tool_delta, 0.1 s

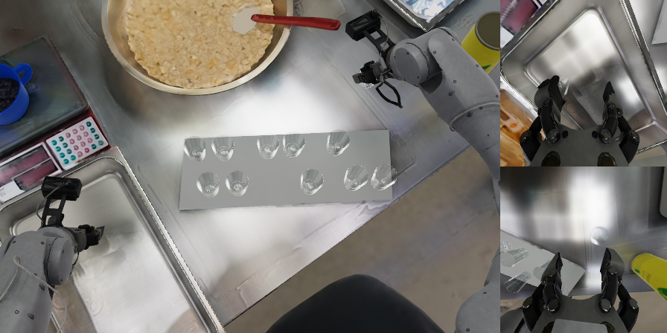R 275 1052 572, -22 91 37, 86 0 52, 75. L -355 1066 206, -4 92 39, 100 6 -5, 75. Camera 1194, 0 95 31, 100 0 0

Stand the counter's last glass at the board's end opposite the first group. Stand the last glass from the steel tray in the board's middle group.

R514527515495500511501 L489474503502499498501
